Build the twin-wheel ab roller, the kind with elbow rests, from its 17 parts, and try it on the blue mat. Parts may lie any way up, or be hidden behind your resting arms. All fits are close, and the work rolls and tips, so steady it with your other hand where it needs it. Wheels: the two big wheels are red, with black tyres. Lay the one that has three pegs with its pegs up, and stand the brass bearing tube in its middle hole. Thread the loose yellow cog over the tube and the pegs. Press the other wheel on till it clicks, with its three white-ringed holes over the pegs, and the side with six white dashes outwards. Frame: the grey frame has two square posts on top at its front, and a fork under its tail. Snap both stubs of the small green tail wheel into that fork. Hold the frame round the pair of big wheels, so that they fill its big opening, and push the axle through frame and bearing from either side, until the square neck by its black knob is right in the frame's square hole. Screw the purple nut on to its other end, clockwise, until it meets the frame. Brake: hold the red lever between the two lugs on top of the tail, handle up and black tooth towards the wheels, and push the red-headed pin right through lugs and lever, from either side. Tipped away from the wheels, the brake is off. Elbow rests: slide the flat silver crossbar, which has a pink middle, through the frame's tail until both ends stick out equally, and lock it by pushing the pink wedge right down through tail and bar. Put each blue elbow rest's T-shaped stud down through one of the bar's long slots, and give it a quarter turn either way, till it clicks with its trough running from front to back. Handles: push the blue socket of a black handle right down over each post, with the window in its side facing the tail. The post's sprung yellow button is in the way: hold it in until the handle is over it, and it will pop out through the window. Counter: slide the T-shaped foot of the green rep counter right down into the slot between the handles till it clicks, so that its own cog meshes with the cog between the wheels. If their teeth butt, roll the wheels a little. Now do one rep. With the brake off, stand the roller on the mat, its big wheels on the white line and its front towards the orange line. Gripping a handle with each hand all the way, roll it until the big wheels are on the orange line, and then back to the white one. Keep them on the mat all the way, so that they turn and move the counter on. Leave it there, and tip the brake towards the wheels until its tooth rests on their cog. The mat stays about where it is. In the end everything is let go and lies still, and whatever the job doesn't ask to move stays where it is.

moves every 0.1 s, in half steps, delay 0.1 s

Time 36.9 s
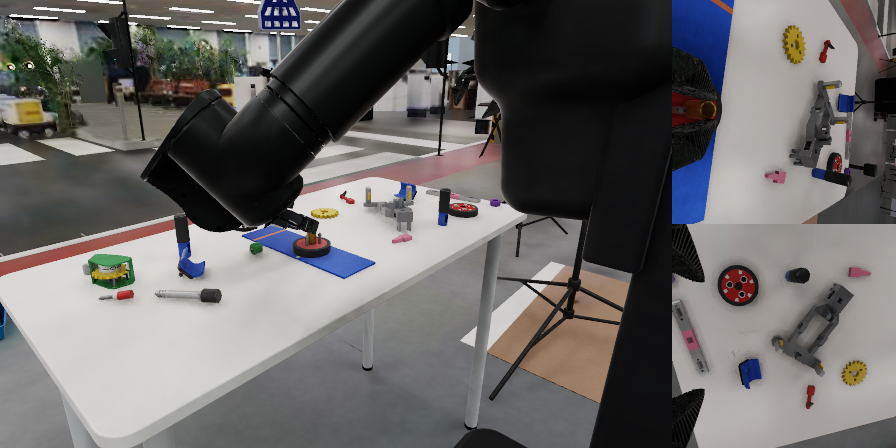C521 R587542565459591503442472576095e666490495 L487591482550551570582497443019e477529358

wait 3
R473514496497504502500 L500500500500500500514
R448530490494508505500 L500500500500500500511
R436538484491506505500 L500500500500500500509
R457526488492504503500
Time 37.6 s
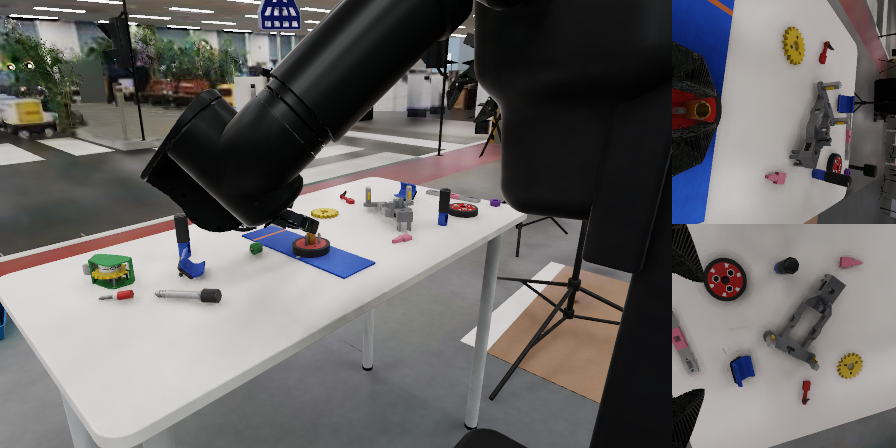C521 R580546564457590502446473580095e664489497 L487590482550551570582498443027e477529358

R458526490494504502500
R446532490494508505500
R438538486491506505500
R460528488494504502500
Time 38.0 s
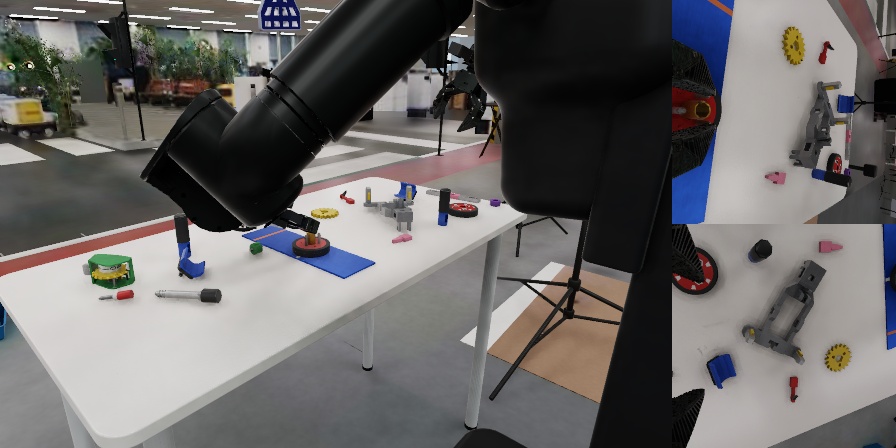C521 R570552562453588499451475584095e661485501 L487590482550551570582498443029e477529358

R464528493496506501500 L492490486
R446532490492508506500 L482480474
R440540486491506505500 L475476466
R465532492494504499500 L486484476
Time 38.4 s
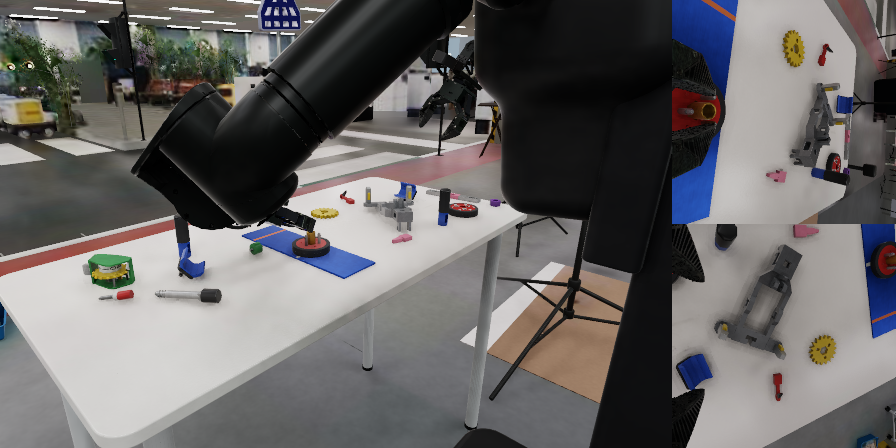C521 R559557560449586498457477587095e655479506 L484588479550551570582498443029e476528355

R467534491494504499500 L497494490
R450536491492508503500 L503500498
R443544486492508503500
R464534490496504501500
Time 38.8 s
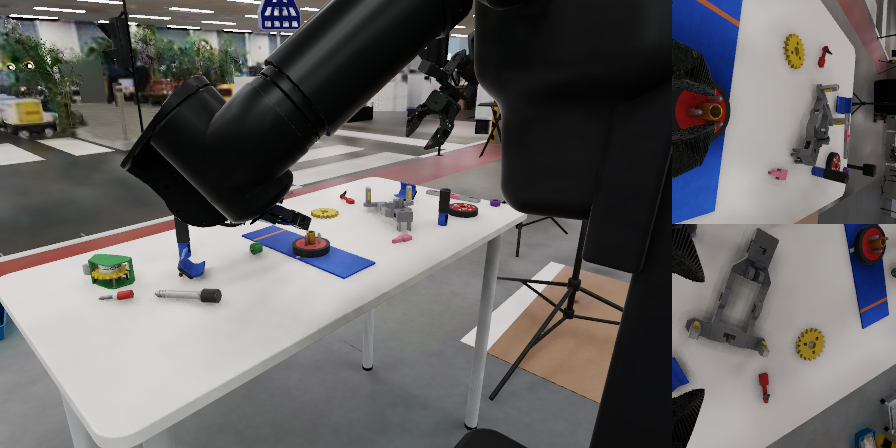C521 R549563559446584497463479590095e646472512 L483587477550551570582498443029e475527353

R466534489493504501500
R448534493492508503500
R439540487492508503500
R460530488494504502500
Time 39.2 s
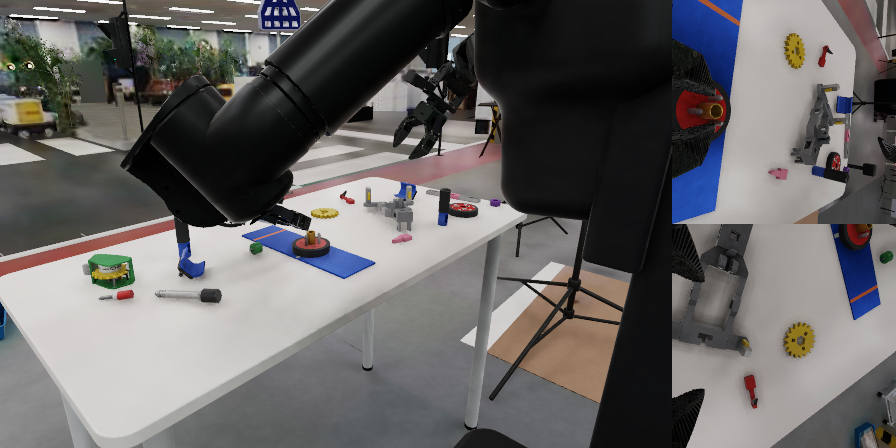C521 R539569557443582495468483593095e635470517 L483587477550551570582498443029e475527353

R461532490495504504500
R447534494494508505500
R438542486491508505500
R456530489495504504500
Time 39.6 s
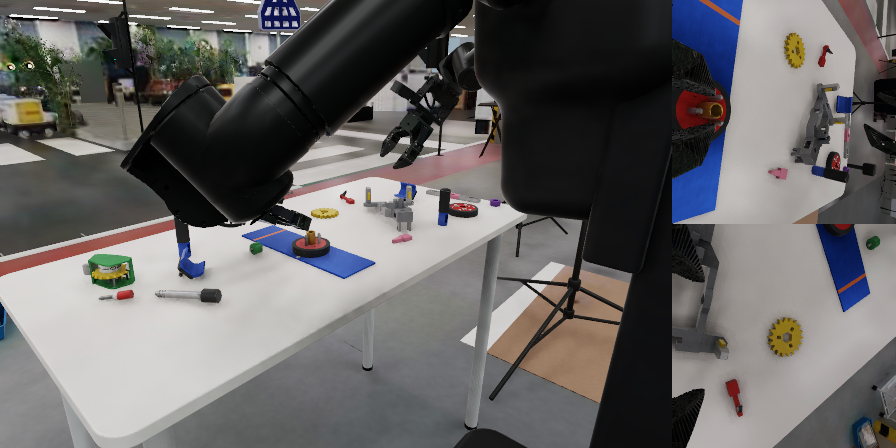C521 R529576555440580495474487595095e626472520 L483587477550551570582498443029e476527353

R461532490495504504500
R448534493494508505500
R438542486491508505500
R456530489492504503500
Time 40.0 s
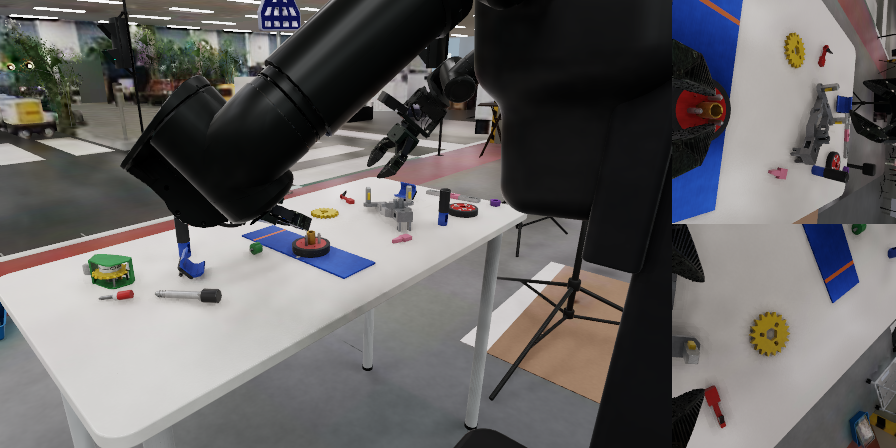C521 R519582553437577494479490597095e616476521 L483587477550551570582498443029e476527353

R460532491495506504500
R448536493494508505500
R442542485492506506500
R457530491494506505500
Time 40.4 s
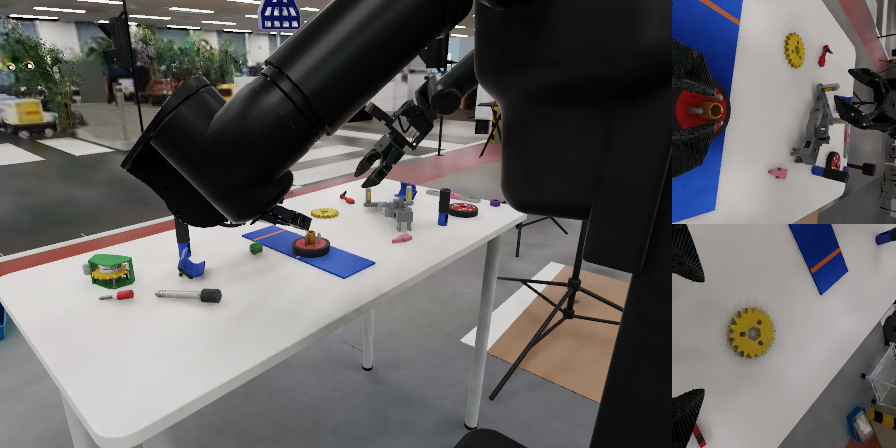C521 R509588552434574494484494599095e607482521 L483587477550551570582498443029e476527353

R467528493495506504500
R469524496497504502500
R471526492497502502500
R476520496497502502500
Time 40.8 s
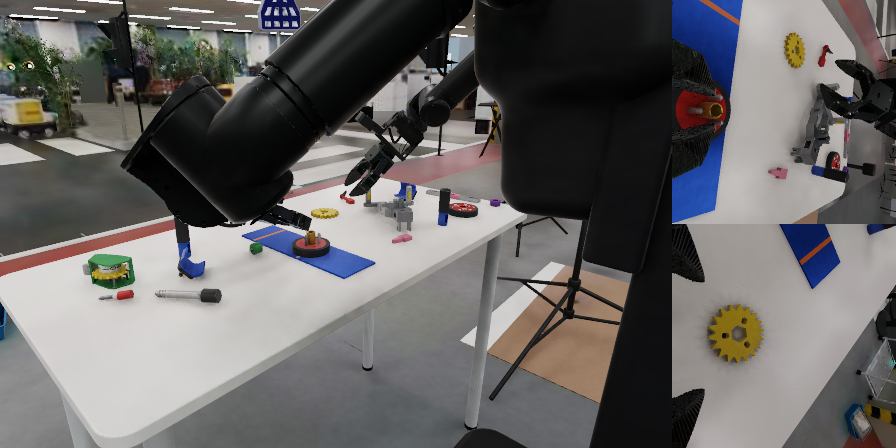C521 R502594550431573494487497599095e600488520 L483587477550551570582498443029e476527353

R482516497
R483512498498502501500
R486510498
R488510497498502501500
